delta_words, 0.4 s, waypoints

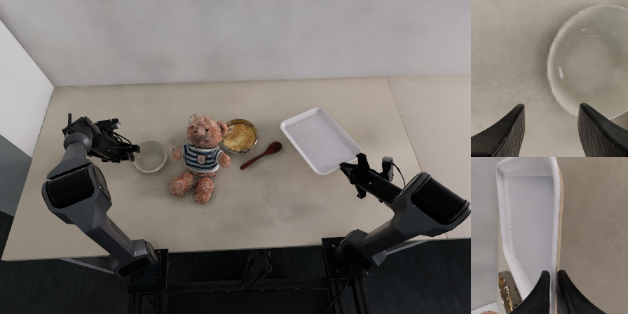R 366 845 409, -42 53 74, 23 85 -48, 5. L -357 845 438, 16 98 14, 99 -16 1, 40. Camera 945, 1 89 46, 100 -1 0

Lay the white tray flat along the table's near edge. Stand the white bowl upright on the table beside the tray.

R left 32 down 12 near 62 tipaway 4 ccw 6 tipleft 2 close 5 L right 2 down 30 away 21 tipnear 2 ccw 7 tipright 4 open 2
